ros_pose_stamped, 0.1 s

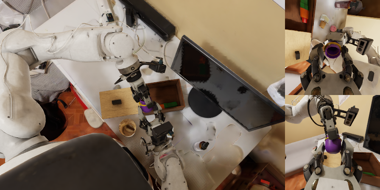R 330 141 218, 26 93 26, 95 -21 -21, 54. L 335 150 228, -6 -71 -71, 0 -71 71, 55. Camera 200 -2 1041, 17 22 -96, 79 -61 0
right_pose: {position: {x: 0.3296, y: 0.1415, z: 0.2176}, orientation: {x: -0.523, y: -0.311, z: -0.577, w: 0.545}}
right_gripper: {position: 0.0542}
left_pose: {position: {x: 0.3348, y: 0.1504, z: 0.2283}, orientation: {x: 0.923, y: -0.013, z: -0.028, w: 0.382}}
left_gripper: {position: 0.0552}

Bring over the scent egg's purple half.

right_gripper: {position: 0.0133}
left_pose: {position: {x: 0.3346, y: 0.1502, z: 0.2284}, orientation: {x: 0.923, y: -0.014, z: -0.027, w: 0.383}}
left_gripper: {position: 0.0141}
